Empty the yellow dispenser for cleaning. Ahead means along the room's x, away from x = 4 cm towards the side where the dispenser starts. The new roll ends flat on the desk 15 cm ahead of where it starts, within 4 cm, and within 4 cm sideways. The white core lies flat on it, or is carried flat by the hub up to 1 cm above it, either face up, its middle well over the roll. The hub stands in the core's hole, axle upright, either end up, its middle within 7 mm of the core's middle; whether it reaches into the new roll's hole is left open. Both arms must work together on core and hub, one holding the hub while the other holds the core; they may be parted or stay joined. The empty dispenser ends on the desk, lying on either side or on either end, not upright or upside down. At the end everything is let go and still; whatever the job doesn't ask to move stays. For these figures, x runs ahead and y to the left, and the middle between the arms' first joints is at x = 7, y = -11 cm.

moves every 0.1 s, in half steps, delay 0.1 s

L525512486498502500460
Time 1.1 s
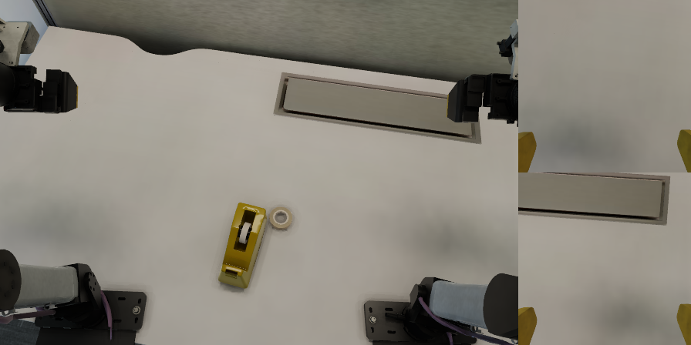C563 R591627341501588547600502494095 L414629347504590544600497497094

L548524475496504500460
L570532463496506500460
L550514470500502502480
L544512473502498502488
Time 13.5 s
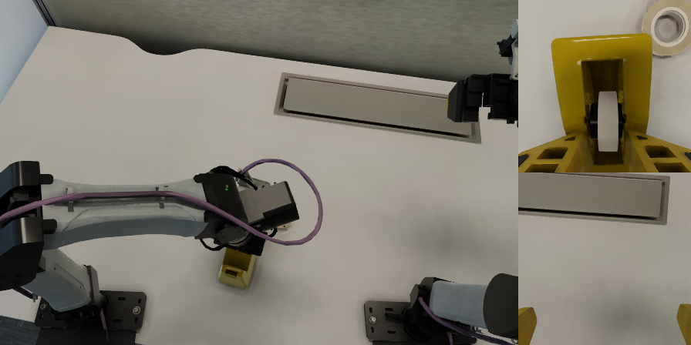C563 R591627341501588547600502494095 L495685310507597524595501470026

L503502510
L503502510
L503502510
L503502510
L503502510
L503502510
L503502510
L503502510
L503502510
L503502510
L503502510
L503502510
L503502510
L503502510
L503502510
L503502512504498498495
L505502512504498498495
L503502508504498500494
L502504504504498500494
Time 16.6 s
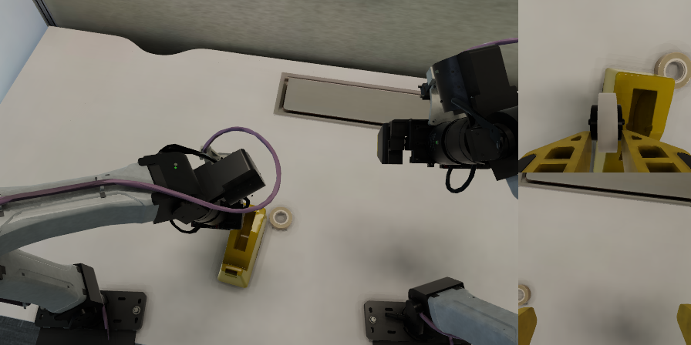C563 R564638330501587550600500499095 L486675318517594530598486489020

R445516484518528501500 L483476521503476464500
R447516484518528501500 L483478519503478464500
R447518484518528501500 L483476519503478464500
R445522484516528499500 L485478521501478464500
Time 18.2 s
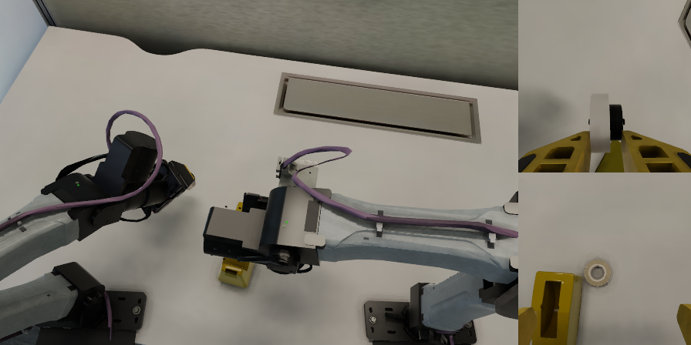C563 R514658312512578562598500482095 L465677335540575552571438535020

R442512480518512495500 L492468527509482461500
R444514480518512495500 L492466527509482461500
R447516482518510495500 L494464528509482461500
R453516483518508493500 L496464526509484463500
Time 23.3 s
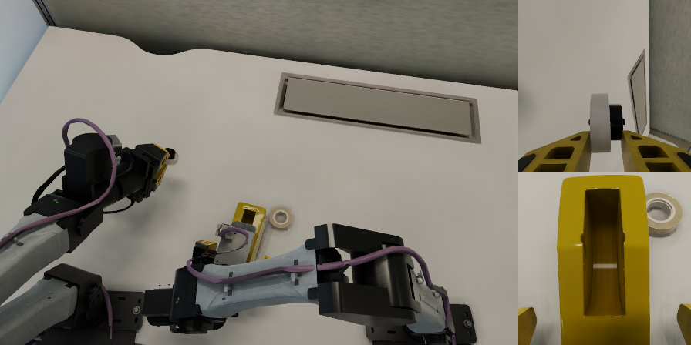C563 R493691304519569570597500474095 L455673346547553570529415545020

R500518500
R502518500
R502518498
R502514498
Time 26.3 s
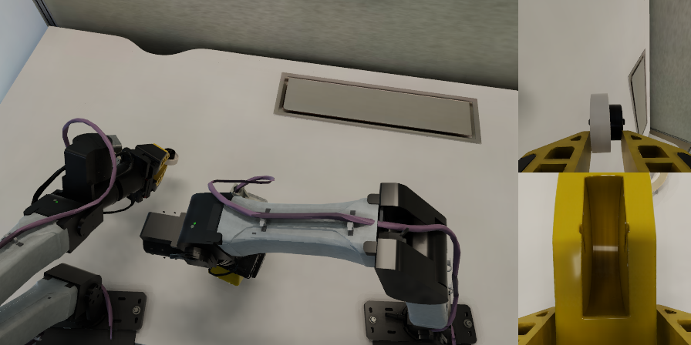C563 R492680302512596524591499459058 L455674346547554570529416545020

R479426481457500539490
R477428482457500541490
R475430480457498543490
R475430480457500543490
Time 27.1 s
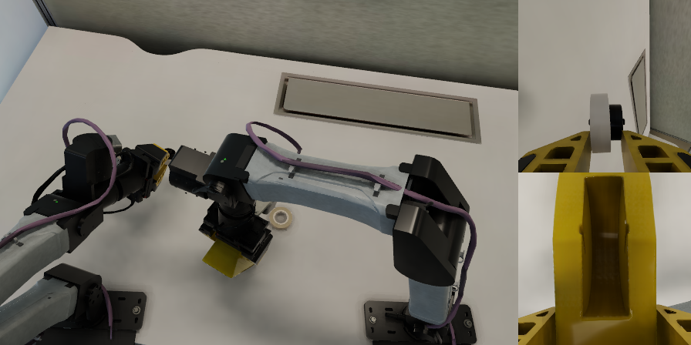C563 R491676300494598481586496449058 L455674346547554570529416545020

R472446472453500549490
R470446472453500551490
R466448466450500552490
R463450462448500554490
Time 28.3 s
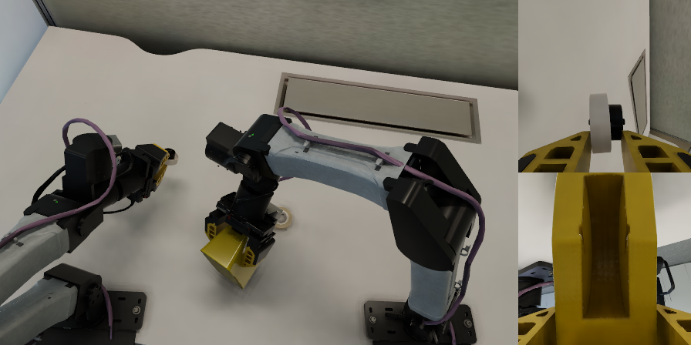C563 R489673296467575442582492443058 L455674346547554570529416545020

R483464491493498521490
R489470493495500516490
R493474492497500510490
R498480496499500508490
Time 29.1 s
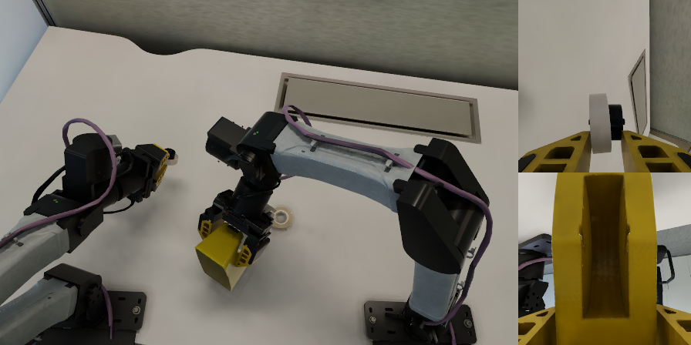C563 R486668295459569440583500444058 L455674346547554570529416545020

R502504502
R500504502
R500504502
R500504502
R500504502
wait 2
R500516500
R500528500
R500534500
R498534502
R496526504
R494526504
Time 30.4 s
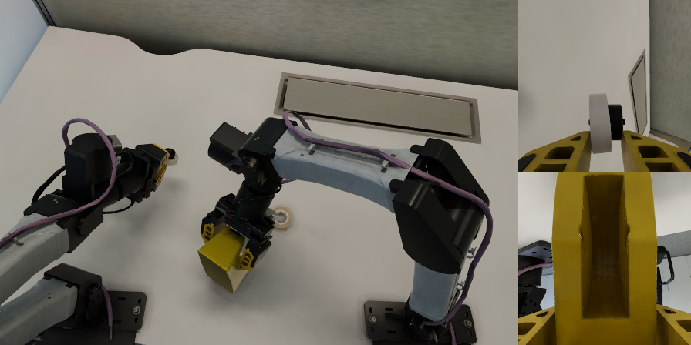C563 R487672295459569440583499444058 L455674346547554570529416545020

R496530502
R498534502
R498536502
R496530502
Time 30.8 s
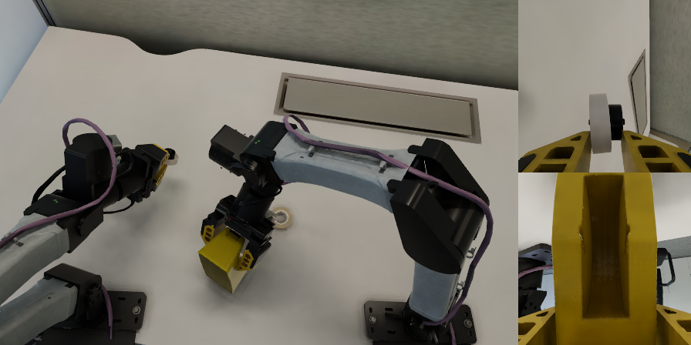C563 R487673295459569440583501444058 L455674346547554570529416545020

R496526502
R498522502
R498522502
R500520502
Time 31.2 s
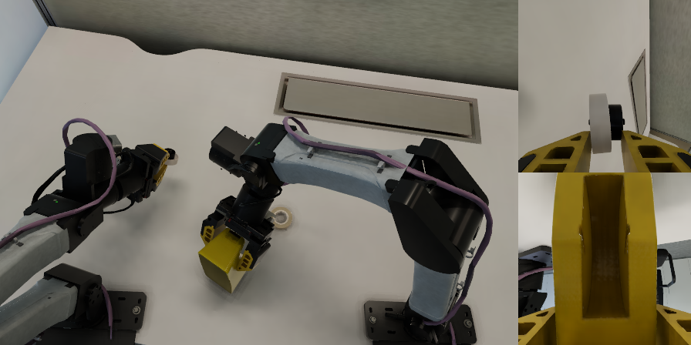C563 R487674295458569440583501444058 L455674346547554570529416545020

R500520502498500494490
R500518500
R500512500
R500504500
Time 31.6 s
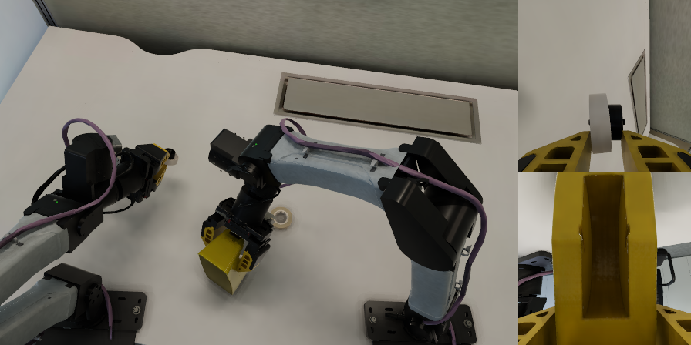C563 R487676295459568439583499444058 L455674346547554570529416545020

R500504500
R500504500
R500504500
R500504502
R500504502
R500504502
R500504502
R500504502
R500504502
R500504502
R500504502
R500504502
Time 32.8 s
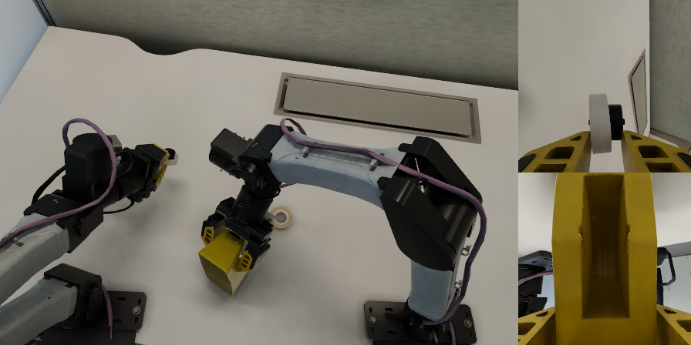C563 R487676295459568439582499443058 L455674346547554570529416545020

R500504502502500498530
R500504504504500500530
R500504504504500500527
hold
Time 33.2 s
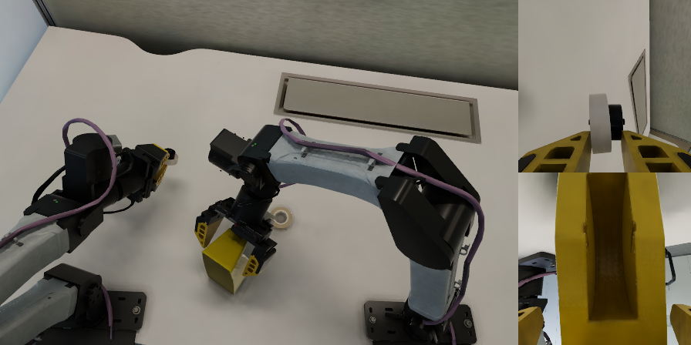C563 R486677295459568439582499443086 L455674346547554570529416545020

hold
R504498500
R504498500
R504496500
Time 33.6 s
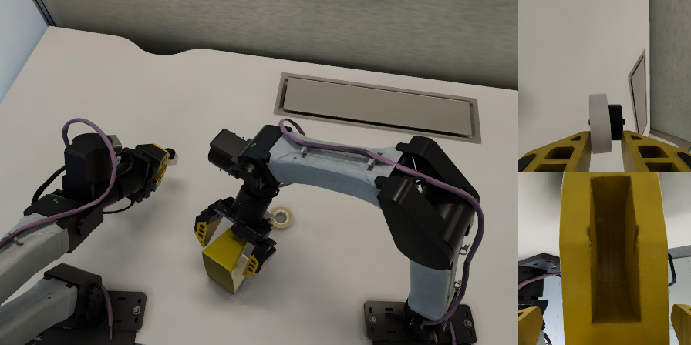C563 R486677296459569440582499443087 L455674346547554570529416545020

R504496498
R522466525
R540434551
R551428565508488501500
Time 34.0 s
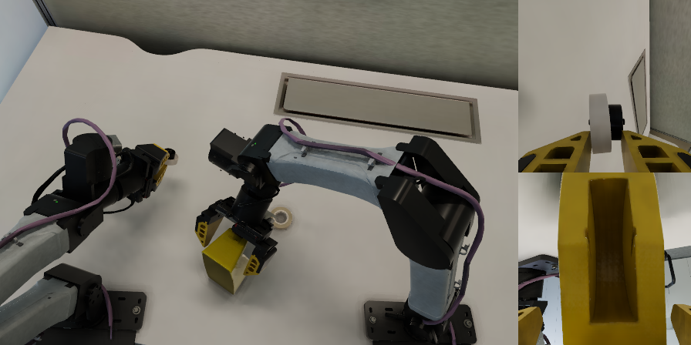C563 R487676297460569440582499443087 L455674346547554570529416545020

R557440562514474501500
R556478528518458497500
R553510508518450493500
R548528501519448491500
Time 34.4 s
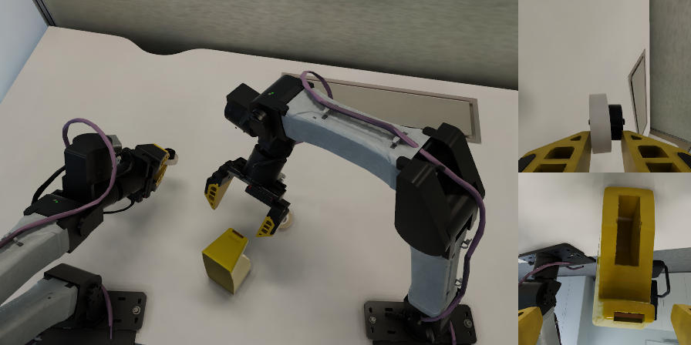C563 R492666309460574445586509450087 L455674346547554570529416545020

R543528507522448494500
R537526511524450496500
R535524514526450498500
R533526514526450498500
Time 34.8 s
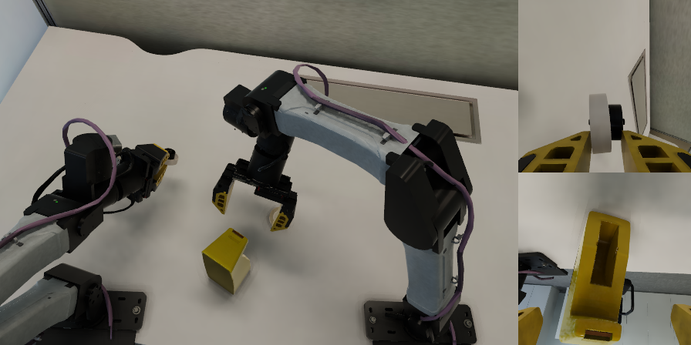C563 R497669311474581448595513473087 L455674346547554570529416545020

R531526514526448498500
R529526514526448498500
R527528516526448498500
R527528516526448498500
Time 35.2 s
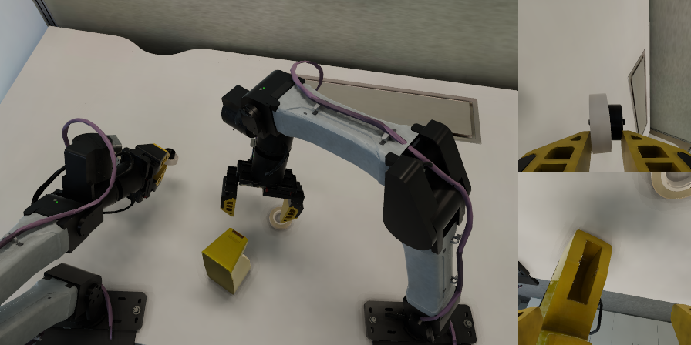C563 R501671314484588455599516497087 L455674346547554570529416545020

R527528518528448498500
R527528518528448500500
R525528518530448500500
R523522520530448502500
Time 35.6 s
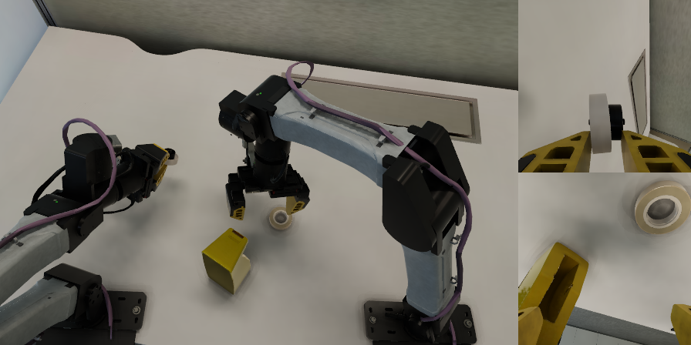C563 R505675316493593463597515518087 L455674346547554570529416545020

R522514523532448506500
R520512525535448508500
R520514527535448508500
R518520529535448508500
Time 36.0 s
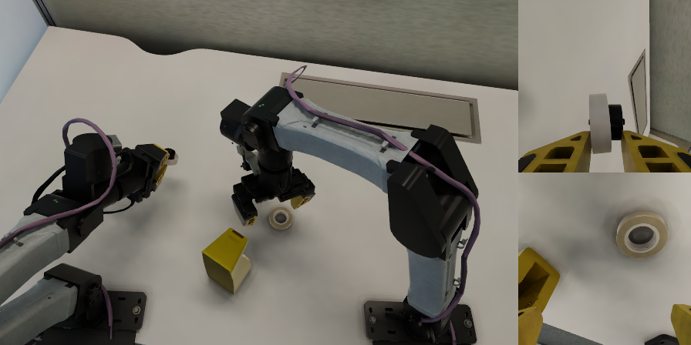C563 R509679319500597476589511544087 L455674346547554570529416545020

R514522529531452508500
R510518525526462506500
R504514524523468506500
R499512520519474507500
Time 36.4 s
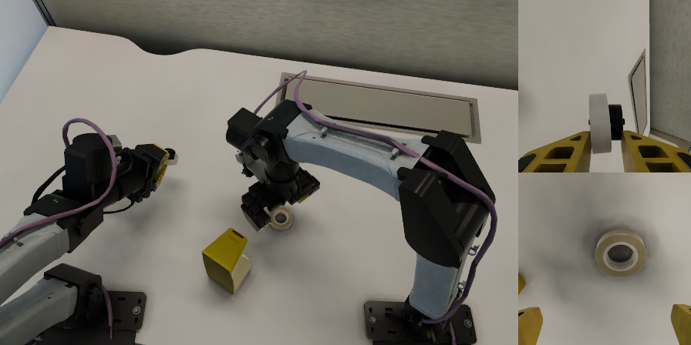C563 R513683321503599486579506561087 L455674346547554570529416545020

R501510518516476505500
R501510516514480505500
R501508514514480505500
R503508514514482505500
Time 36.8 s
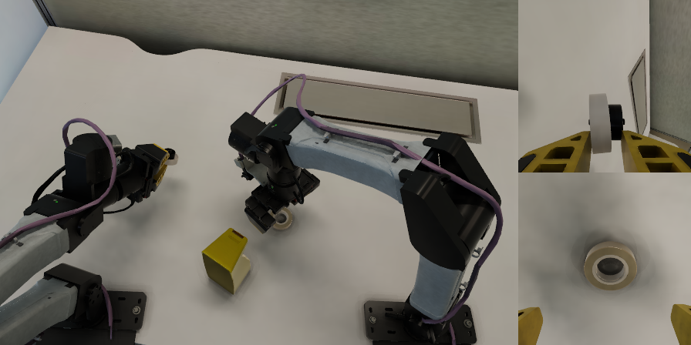C563 R514687323502600493572503569087 L455674346547554570529416545020

R501504512512484505500
R499500510510488505500
R497496508508492503500
R496494506506496504500
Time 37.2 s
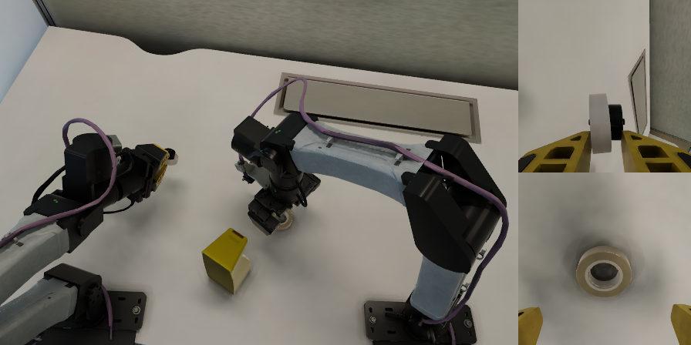C563 R515688324502600497568501574087 L455674346547554570529416545020

R496494504504496504500
R498494502
R498494502
hold
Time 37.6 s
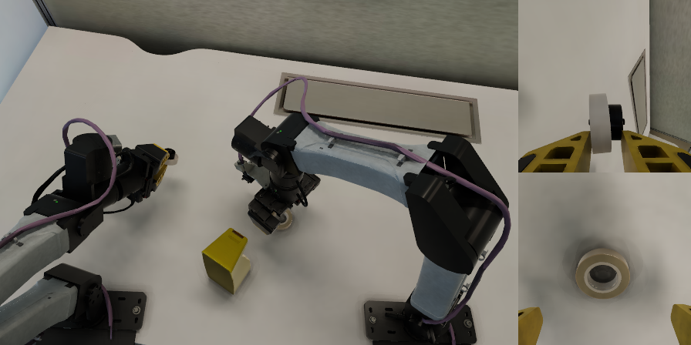C563 R514688324501600499567500575087 L455674346547554570529416545020

hold
hold
hold
R500520498500500498478
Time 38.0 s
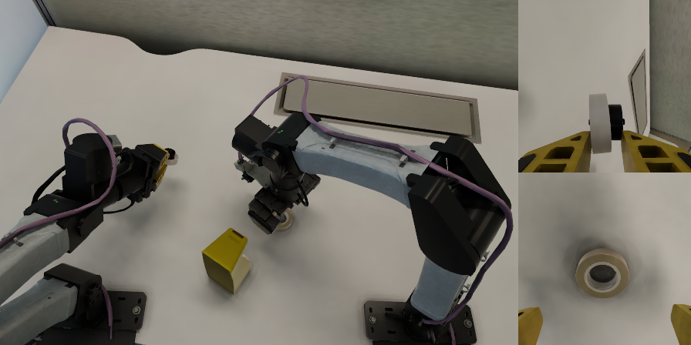C563 R514687325500600499566500575087 L455674346547554570529416545020

R498534496500500498478
R498544496500500498487
R496544496
R494542498
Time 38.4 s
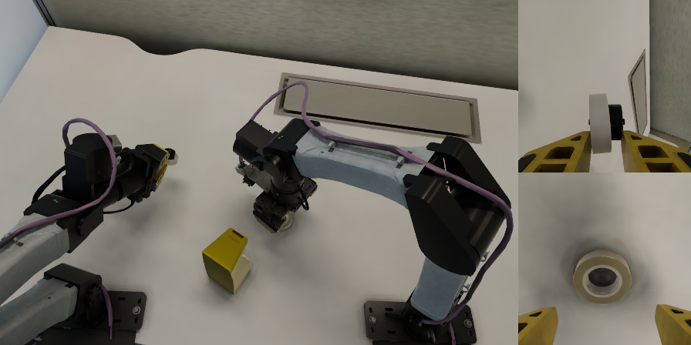C563 R515690324501600500566500575065 L455674346547554570529416545020

R494540500
R494534500
R496534498
R498534496
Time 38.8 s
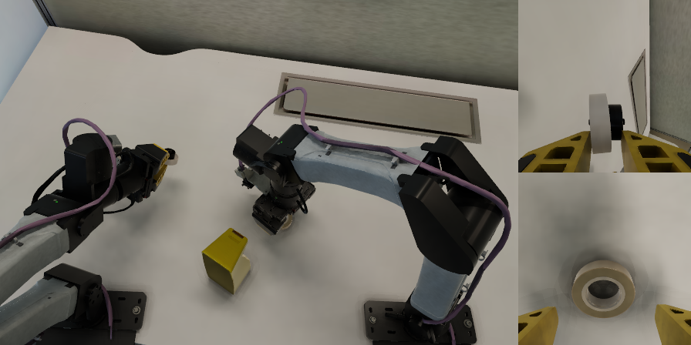C563 R514693324499600501566500576065 L455674346547554570529416545020

R502538496496502496500
R502540496496502496500
R502534496496502496500
R500528496496502496500
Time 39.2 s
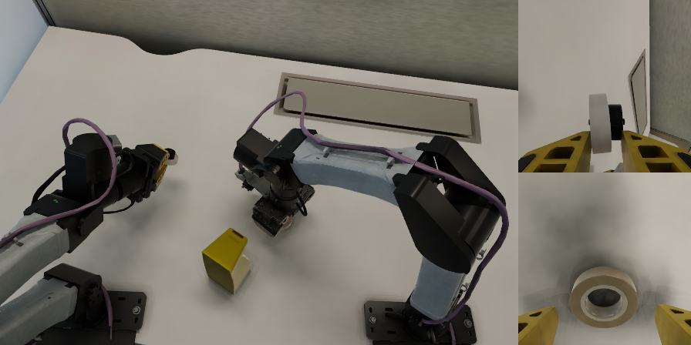C563 R514695324499600501565500576065 L455674346547554570529416545020

R500522496496502496500
R502522496496502494500
R502522494494502494500
R502522494494502494500
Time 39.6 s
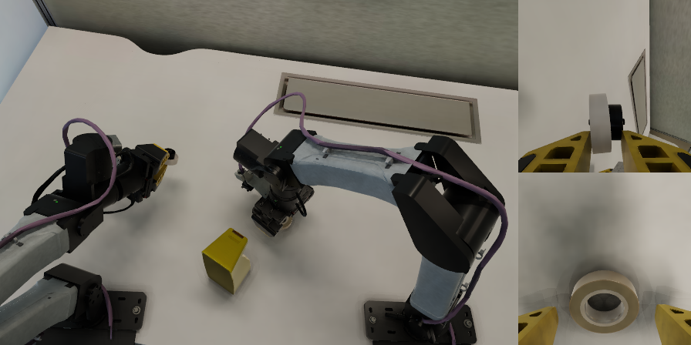C563 R514696325498600502565500576065 L455674346547554570529416545020

R502518496496502496500
R500506498
hold
hold
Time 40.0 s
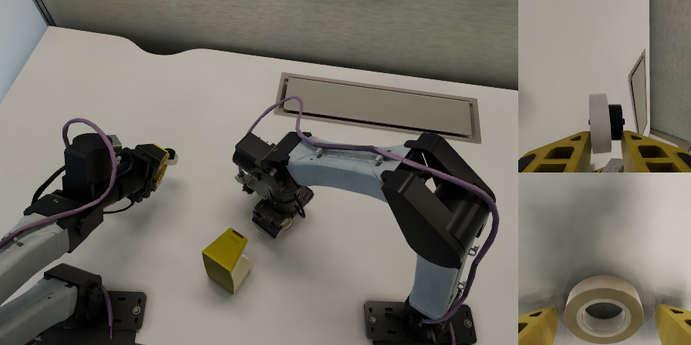C563 R514699324501600500566500575065 L455674346547554570529416545020

hold
R498500500500500500495
R498498500500500500495
R498498500500500500492
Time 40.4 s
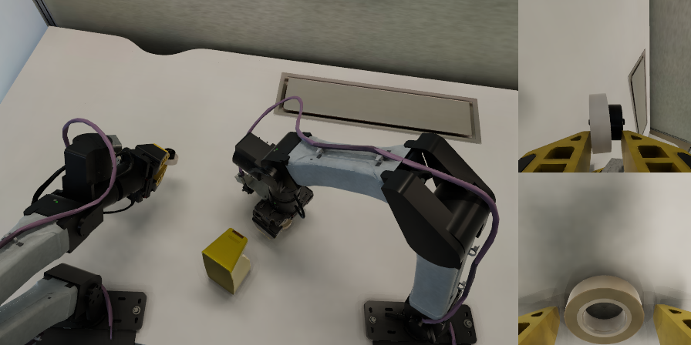C563 R514699324501600500566500575063 L455674346547554570529416545020

R498498500500500500492
R498498502500500500492
R498500502500500500492
R498498502500500500492
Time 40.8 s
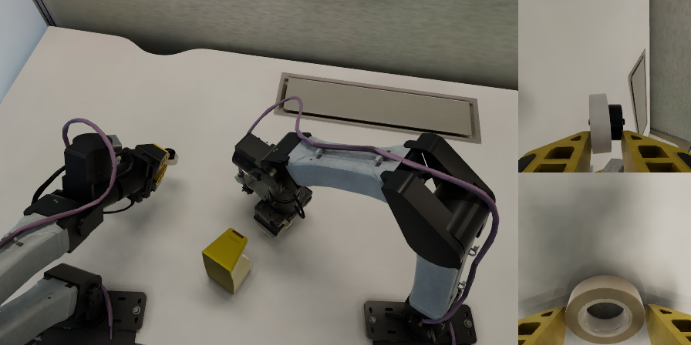C563 R514699324501600500566500575051 L455674346547554570529416545020

R498498502500500500492
R498498502500500500492
R498500502500500500495
R500502500500500500495
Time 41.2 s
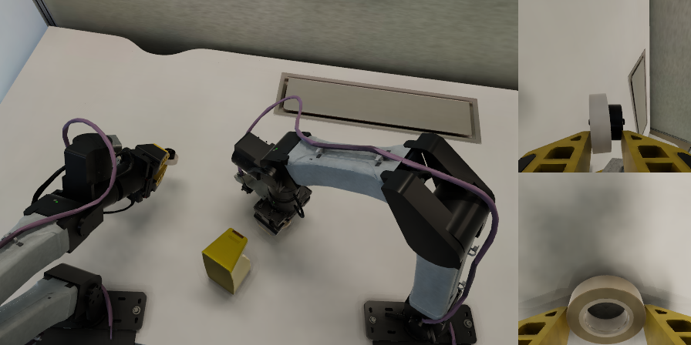C563 R514699324501600500566500575048 L455674346547554570529416545020

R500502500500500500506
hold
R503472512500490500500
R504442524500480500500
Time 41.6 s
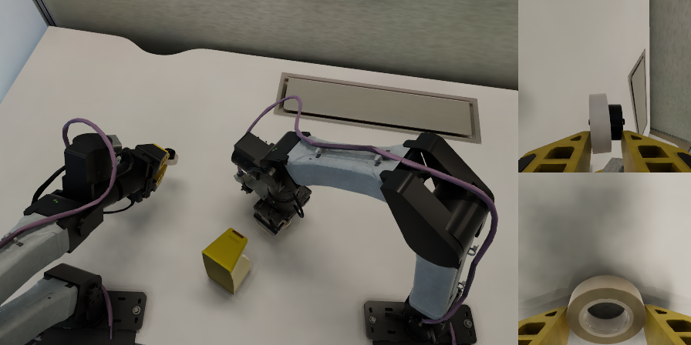C563 R514699324501600500566500575048 L455674346547554570529416545020

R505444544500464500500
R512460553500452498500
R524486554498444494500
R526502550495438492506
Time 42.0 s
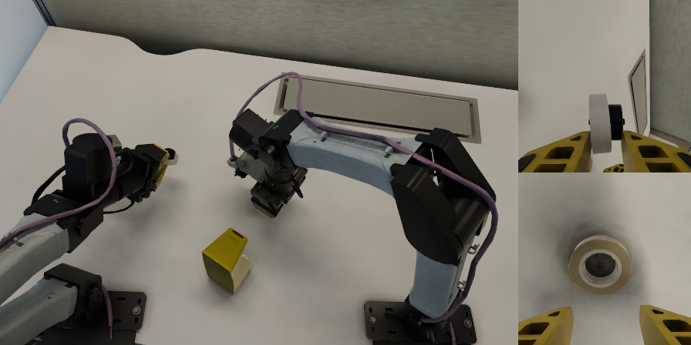C563 R511691331497600503557499582044 L455674346547554570529416545020

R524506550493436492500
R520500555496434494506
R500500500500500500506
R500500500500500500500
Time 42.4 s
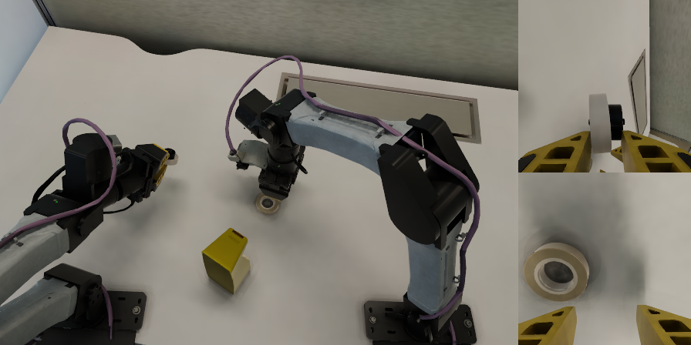C563 R513691341499600501533499594040 L455674346547554570529416545020

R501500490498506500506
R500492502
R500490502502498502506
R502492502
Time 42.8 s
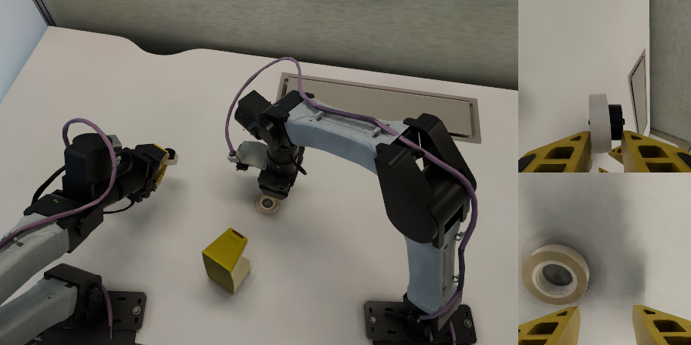C563 R513692340500600501534499594035 L455674346547554570529416545020

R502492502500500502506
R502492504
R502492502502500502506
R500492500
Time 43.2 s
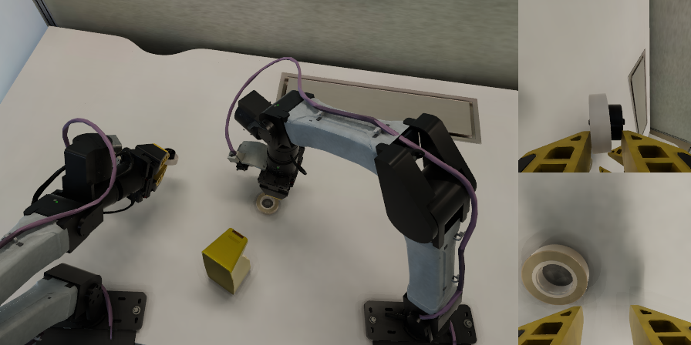C563 R513692341500600501534499594031 L455674346547554570529416545020

R500492500500498502506
R500492500
R500492500500498502506
R500492500
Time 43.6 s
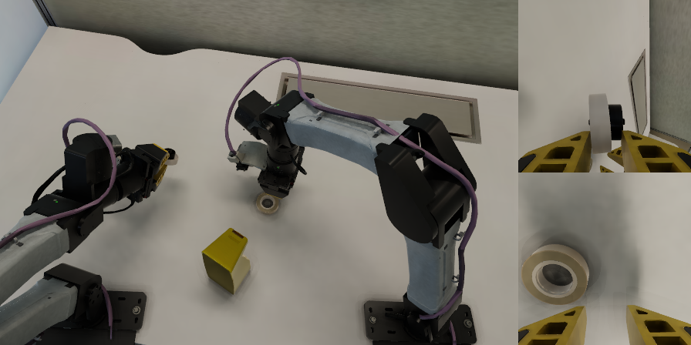C563 R513692341500600501533499594026 L455674346547554570529416545020

R500494500500500502506
R500494500
R500498498500500500506
hold
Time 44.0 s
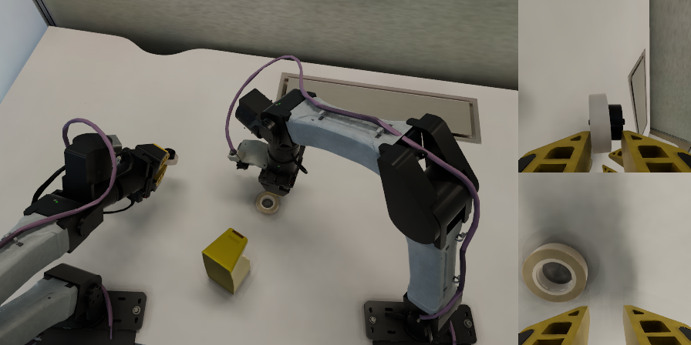C563 R513691341499600501533499594022 L455674346547554570529416545020

R500502498500500500506
hold
R500502498500500500506
hold
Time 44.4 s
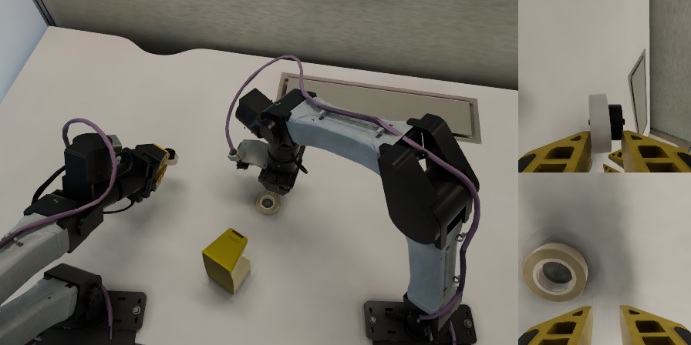C563 R513691341499600501533499594018 L455674346547554570529416545020

R500502498500500500506
hold
R500502498500500500506
hold
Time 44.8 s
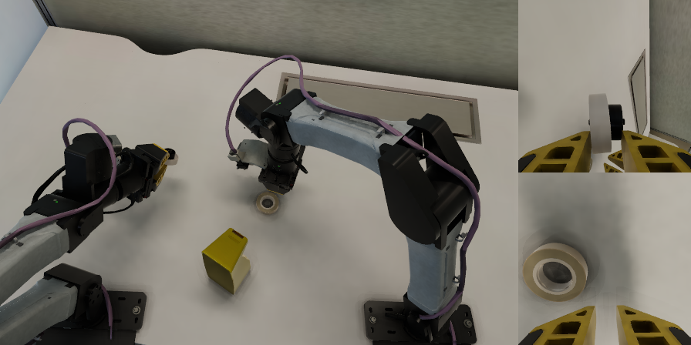C563 R513691341499600501533499594014 L455674346547554570529416545020

R502502500500502498506
hold
R502502500500502500506
hold
